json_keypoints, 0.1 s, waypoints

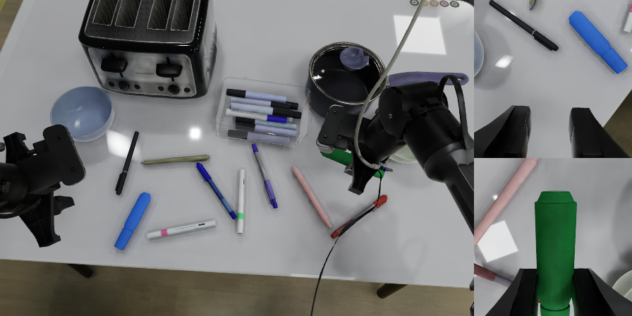R 379 -222 114, 11 1 -99, 92 -38 9, 21. L 284 265 184, 31 -3 -95, -87 -40 -27, 26. Camera 111 -14 692, 42 1 -91, 3 -100 0
{"right": {"points": [366.1, -224.1, 232.8, 360.4, -214.6, 111.6, 397.9, -230.1, 115.5]}, "left": {"points": [247.0, 268.9, 298.0, 264.1, 255.9, 177.7, 303.9, 274.3, 190.0]}}

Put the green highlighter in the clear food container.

{"right": {"points": [400.6, -168.3, 237.3, 416.9, -166.1, 118.0, 435.4, -172.4, 122.1]}, "left": {"points": [247.3, 268.7, 297.9, 264.1, 255.3, 177.6, 304.5, 273.9, 190.0]}}
